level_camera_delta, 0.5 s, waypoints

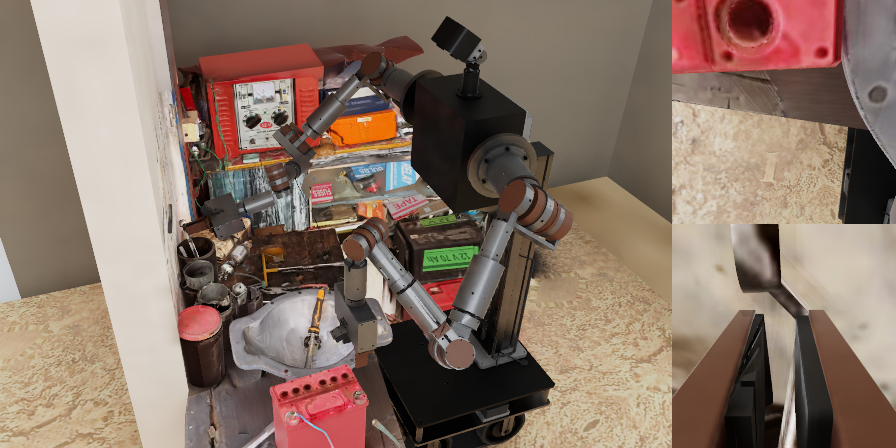R -414 1099 1584, -92 21 -33, -34 0 94, 7. L 42 1099 1103, 1 100 -1, -34 1 94, 72. Camera 1358, 0 56 83, 100 0 0

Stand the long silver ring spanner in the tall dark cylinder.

R500532500500500500493 L500500500500500500500
